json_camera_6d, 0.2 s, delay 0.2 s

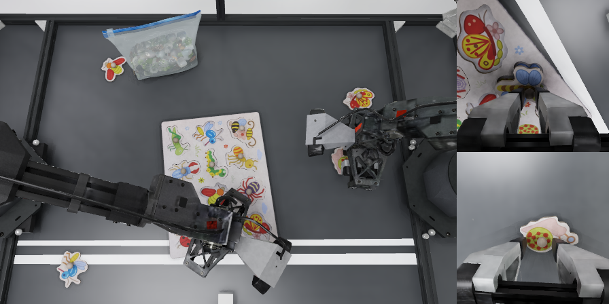R 250 19 704, 0 31 95, 11 -95 31, 29. L -16 161 656, -1 29 96, -54 81 -24, 11. Camera 704, -1 -29 -96
{"right": {"position": [0.250, 0.019, 0.704], "rotation": [-0.994, -0.101, 0.031, 0.105, -0.946, 0.306], "gripper": 0.029}, "left": {"position": [-0.016, 0.161, 0.656], "rotation": [0.844, 0.516, -0.148, -0.537, 0.807, -0.244], "gripper": 0.011}}

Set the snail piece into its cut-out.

{"right": {"position": [0.258, 0.021, 0.719], "rotation": [-0.994, -0.097, 0.047, 0.107, -0.946, 0.307], "gripper": 0.017}, "left": {"position": [-0.016, 0.166, 0.666], "rotation": [0.851, 0.506, -0.139, -0.525, 0.815, -0.248], "gripper": 0.000}}
